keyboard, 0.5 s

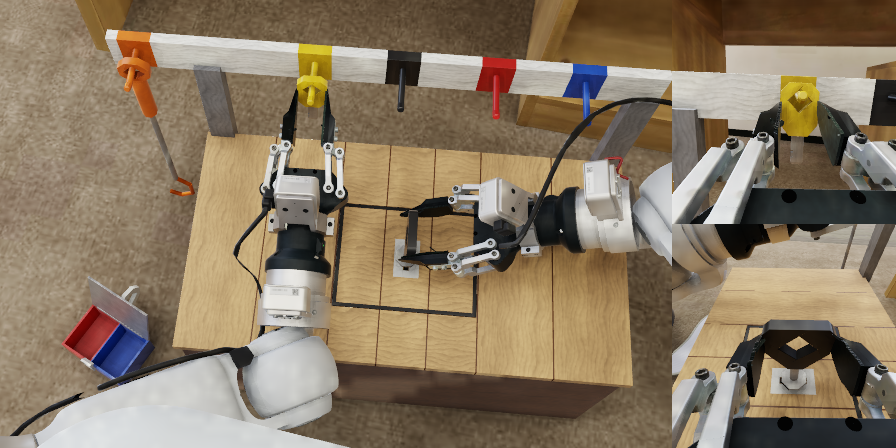R 81 887 364, -90 42 8, 9 0 100, 52. L -26 794 484, 7 -21 97, 100 -1 -8, 31. Camera 1184, 0 92 39, 100 0 0

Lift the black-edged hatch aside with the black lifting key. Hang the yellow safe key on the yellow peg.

R> x41 L> x31
